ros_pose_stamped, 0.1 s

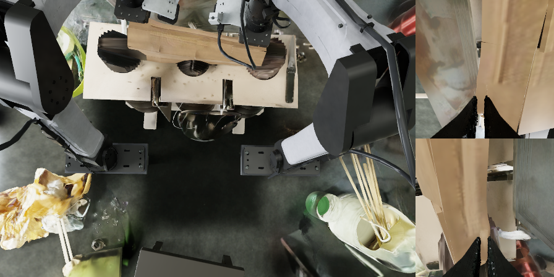R 298 -134 544, 7 -2 -100, 99 -16 7, 9. L 344 131 543, 7 1 -100, -99 15 -6, 9. Camera -9 -17 1144, 9 -3 -100, 1 -100 3
right_pose: {position: {x: 0.2978, y: -0.1337, z: 0.5440}, orientation: {x: 0.760, y: 0.649, z: 0.020, w: 0.029}}
right_gripper: {position: 0.0086}
left_pose: {position: {x: 0.3445, y: 0.1315, z: 0.5432}, orientation: {x: -0.650, y: 0.759, z: -0.017, w: 0.029}}
left_gripper: {position: 0.0087}

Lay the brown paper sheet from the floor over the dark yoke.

right_pose: {position: {x: 0.2969, y: -0.1341, z: 0.5450}, orientation: {x: 0.760, y: 0.649, z: 0.019, w: 0.028}}
right_gripper: {position: 0.0000}
left_pose: {position: {x: 0.3451, y: 0.1296, z: 0.5443}, orientation: {x: -0.650, y: 0.759, z: -0.021, w: 0.027}}
left_gripper: {position: 0.0000}
